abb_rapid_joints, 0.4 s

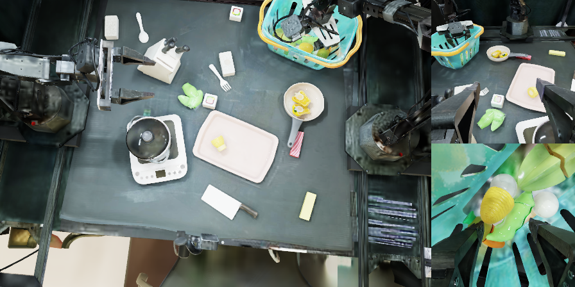R joints -54 9 26 1 55 -79, 280 -263 56, -1 0 -100, 90 43 -1, 54. L joints 8 -46 70 6 -13 -3, 43 154 237, 9 -97 -21, -100 -9 -1, 71. Camera -247 -15 953, 21 1 -98, 9 -100 1
T_ROB_R: MoveAbsJ [-54.0,8.7,26.0,1.4,55.2,-79.0], vmax, fine, tool0;
T_ROB_R: g_MoveTo 53.7;
T_ROB_L: MoveAbsJ [7.6,-45.6,69.6,5.9,-13.5,-3.4], vmax, fine, tool0;
T_ROB_L: g_MoveTo 70.8;

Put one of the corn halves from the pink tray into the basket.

T_ROB_R: MoveAbsJ [-53.6,6.0,23.4,1.2,60.4,-78.6], vmax, fine, tool0;
T_ROB_R: g_MoveTo 54.4;
